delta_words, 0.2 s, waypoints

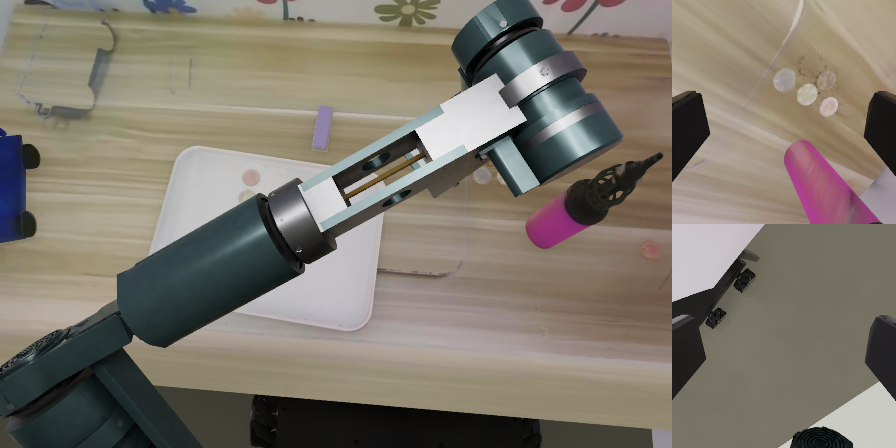R 613 175 -14, -1 100 2, 77 -1 64, 80. L 159 481 206, 27 95 16, 81 -31 50, 79. Camera 585, -2 97 25, 100 2 0

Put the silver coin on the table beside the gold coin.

R right 0 tipaway 0 L left 1 up 2 away 1 tipaway 0 open 1
